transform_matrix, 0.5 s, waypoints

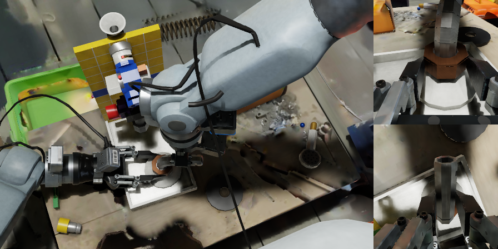R 364 -73 102, -1 0 -100, -89 46 1, 22. L 387 -25 46, -27 -92 -27, -96 28 0, 45. Camera 100 30 984, 35 -15 -92, -39 -92 0
right matrix: -0.456 -0.890 -0.006 0.364 -0.890 0.456 0.004 -0.073 -0.001 0.007 -1.000 0.102; gripper: 0.022
left matrix: -0.072 -0.960 -0.271 0.387 -0.259 0.281 -0.924 -0.025 0.963 0.004 -0.269 0.046; gripper: 0.045

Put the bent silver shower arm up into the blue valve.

right matrix: -0.326 -0.945 -0.002 0.372 -0.945 0.326 0.002 -0.076 -0.002 0.002 -1.000 0.102; gripper: 0.000
left matrix: -0.076 -0.954 -0.289 0.387 -0.249 0.298 -0.921 -0.026 0.966 0.002 -0.260 0.046; gripper: 0.000
